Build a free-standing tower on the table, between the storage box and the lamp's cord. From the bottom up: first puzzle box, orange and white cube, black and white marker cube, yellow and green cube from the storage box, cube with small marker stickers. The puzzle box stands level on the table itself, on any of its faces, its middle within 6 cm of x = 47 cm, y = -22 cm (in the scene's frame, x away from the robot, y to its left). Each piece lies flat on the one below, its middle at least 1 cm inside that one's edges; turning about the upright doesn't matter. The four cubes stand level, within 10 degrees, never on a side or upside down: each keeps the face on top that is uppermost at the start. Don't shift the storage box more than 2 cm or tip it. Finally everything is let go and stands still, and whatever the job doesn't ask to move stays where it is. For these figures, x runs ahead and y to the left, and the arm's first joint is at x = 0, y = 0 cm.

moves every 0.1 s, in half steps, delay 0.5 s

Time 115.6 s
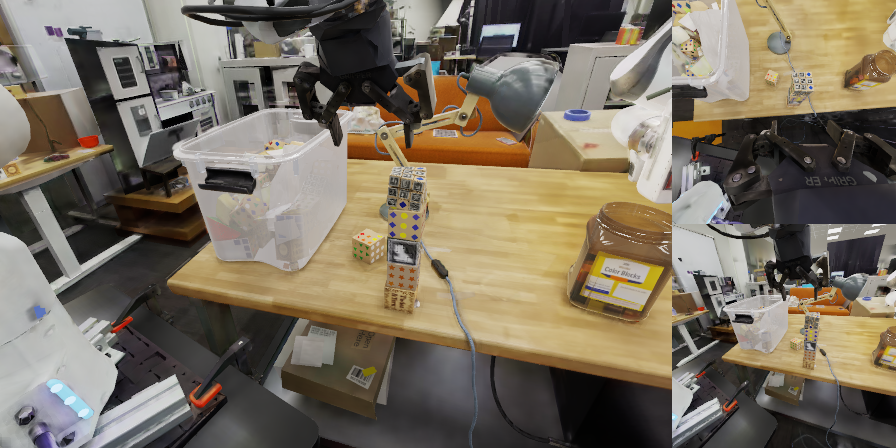C529 R510531355520589541593496464087e385433321

R503498503
hold
hold
hold
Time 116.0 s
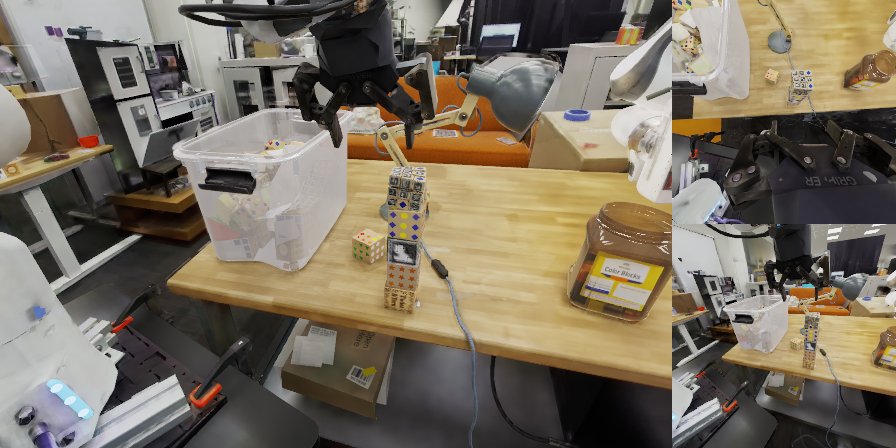C529 R510531354519589541594496465087e385433321

hold
hold
hold
hold
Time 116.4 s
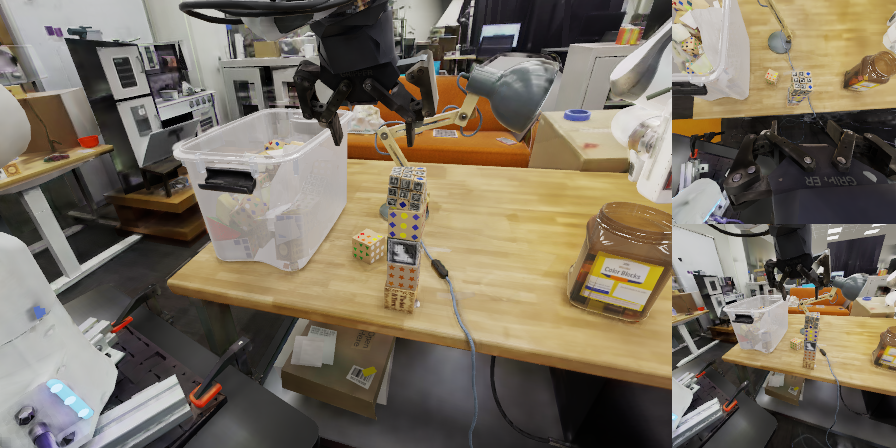C529 R510531355520589541594495465087e385433321

hold
hold
hold
hold
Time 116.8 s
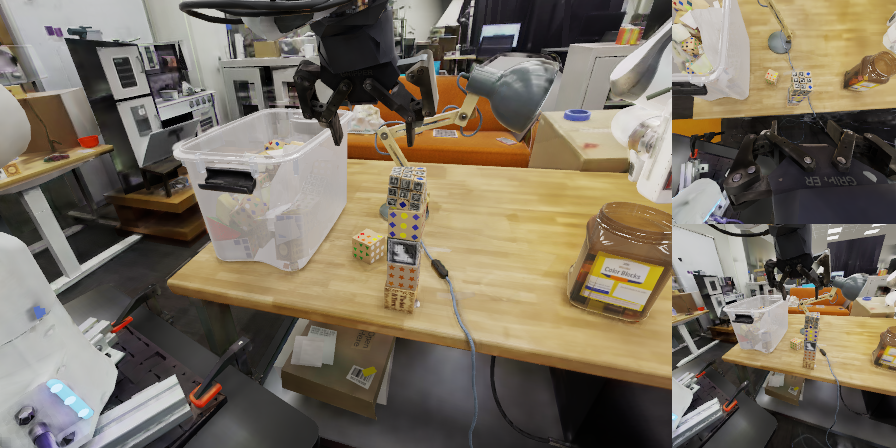C529 R510531355520589541594495465087e385433321

hold
hold
hold
hold
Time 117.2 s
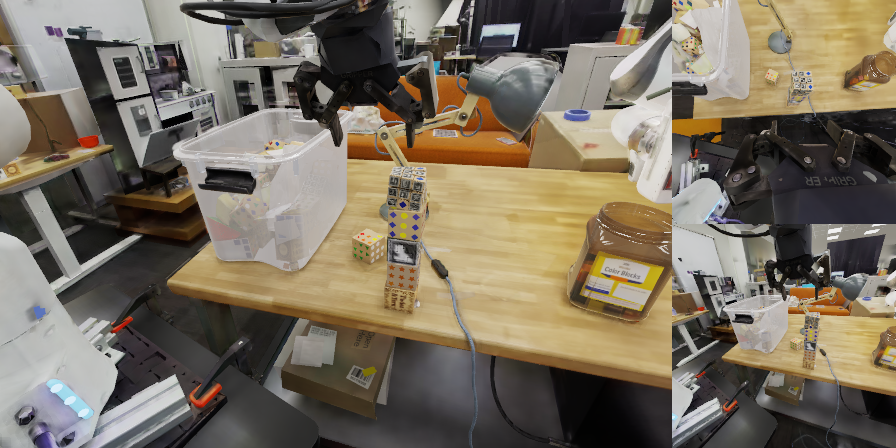C529 R510531355519589541594496465087e385433321

done
